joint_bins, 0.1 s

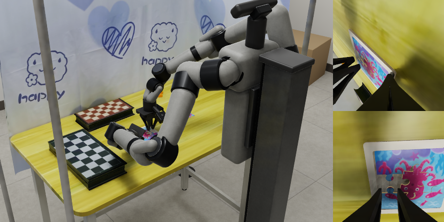R joints -61 -5 -87 -52 -34 -28 -56, 419 95 24, -1 0 -100, 5 100 0, 19. L joints 18 51 6 -115 -85 -58 -5, 371 184 13, 36 -67 -66, -9 68 -73, 0. Camera -818 1024 969, 67 -55 -49, -64 -77 0

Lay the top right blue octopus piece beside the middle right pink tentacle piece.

129 128 128 129 127 127 129 58 128 128 128 128 128 128 128 0
